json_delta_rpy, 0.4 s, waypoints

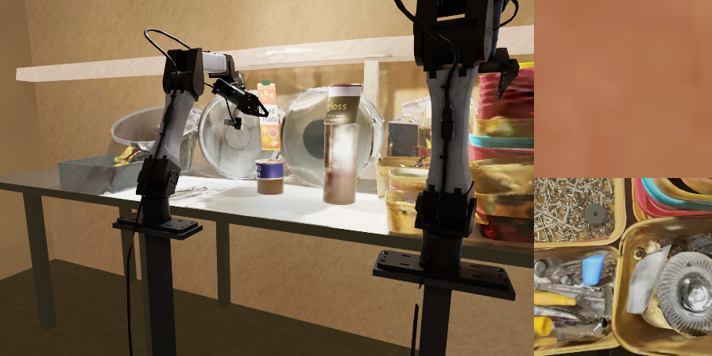R 270 -356 310, 47 -1 -88, 0 -100 1, 93. L 448 222 262, 22 -83 -52, 95 29 -6, 62. Camera -654 -284 280, 89 41 -19, 42 -91 0

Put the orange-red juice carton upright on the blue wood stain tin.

{"right": {"position": {"x": -0.2, "y": 0.2, "z": -0.2}, "rotation": {"roll": 0.1, "pitch": 0.0, "yaw": 0.0}, "grip": 1.00}, "left": {"position": {"x": 3.2, "y": -0.2, "z": -27.4}, "rotation": {"roll": 0.6, "pitch": -1.6, "yaw": 0.2}, "grip": 0.55}}
